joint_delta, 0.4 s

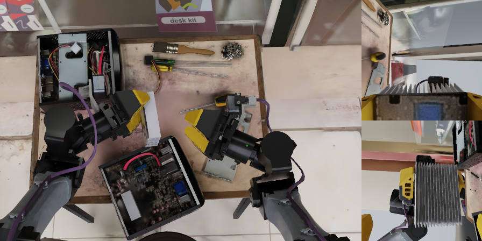R joints 12 81 23 57 -56 90, 288 -29 194, 37 93 -1, -2 -1 -100, 92. L joints -5 80 26 41 49 -80, 331 74 173, 57 -81 -14, 7 -13 99, 70. Camera 54 -22 1052, 27 1 -96, 6 -100 0

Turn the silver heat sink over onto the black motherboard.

R500500500500500500501 L494558535633605427459
